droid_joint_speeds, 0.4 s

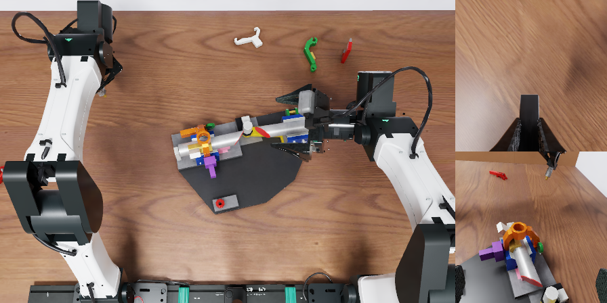R joints 2 92 61 -25 -71 -60, 339 -80 213, 15 95 -28, 99 -14 8, 94. L joints 1 116 104 -59 -22 -44, 461 325 167, 30 39 -87, 75 -66 -4, 13. Camera 41 24 908, 32 0 -95, 0 -100 0

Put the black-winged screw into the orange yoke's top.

[-0.01, -0.01, -0.03, 0.02, -0.07, 0.06, 0.00, -0.31, -0.21, -0.28, 0.21, -0.16, 0.02, 1.00]
